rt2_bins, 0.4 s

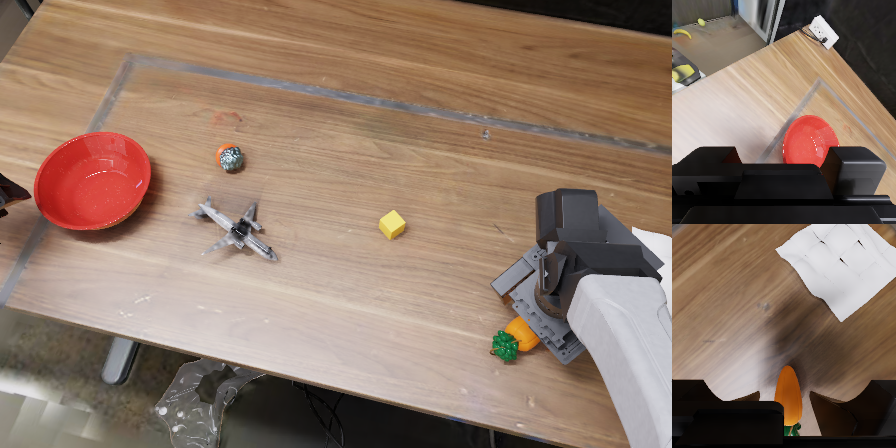R 431 -193 29, 27 -23 -93, -66 -75 -1, 74. L 420 500 94, 67 10 -73, 55 -73 40, 40. Camera 155 3 751, 45 10 -89, 22 -98 0

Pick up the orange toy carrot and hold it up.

0 129 128 130 128 127 127 0 129 128 122 127 130 128 115
